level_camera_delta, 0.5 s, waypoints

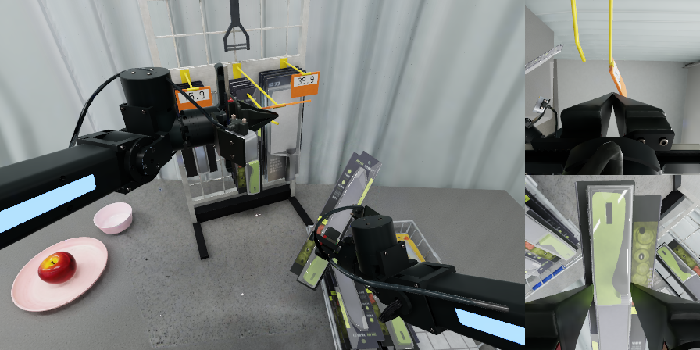R 140 482 378, -23 58 78, -82 -54 17, 41. L 12 193 417, 93 2 36, 1 -100 2, 0. Camera 709, -1 60 80, 100 1 0

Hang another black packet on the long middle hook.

R433454499562458445459 L500500500
